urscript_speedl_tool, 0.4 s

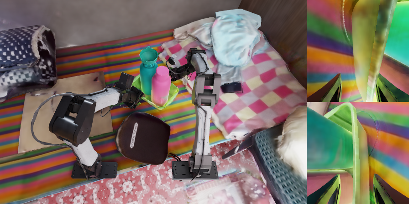R 91 768 605, -78 62 0, 48 60 64, 46. L -54 785 476, 46 81 37, 52 -58 63, 47. Camera 847, 2 86 50, 100 -2 0

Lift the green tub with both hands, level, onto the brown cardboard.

speedl(in_tool([0.000, 0.001, 0.025, -0.01, 0.00, 0.01]), a=5) # right
rq_move(151) # right
speedl(in_tool([0.001, 0.002, 0.029, 0.00, 0.00, 0.00]), a=5) # left
rq_move(151) # left
